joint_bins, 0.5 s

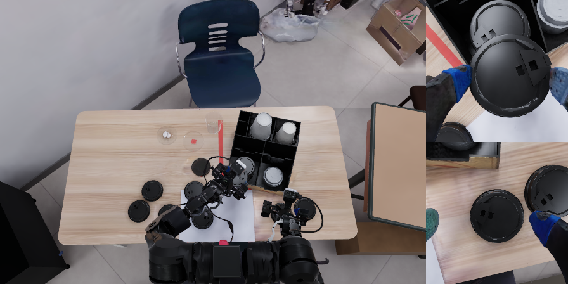R joints -27 24 -2 107 25 -22 -45, 206 -225 82, 48 -11 -87, -22 -98 0, 94. L joints -26 -16 56 87 -29 7 47, 316 -50 131, 48 -46 -75, -70 -72 0, 75. Camera -20 46 1293, 38 0 -92, -1 -100 0

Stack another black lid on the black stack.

128 128 128 128 128 128 128 255 121 139 126 117 129 136 132 167
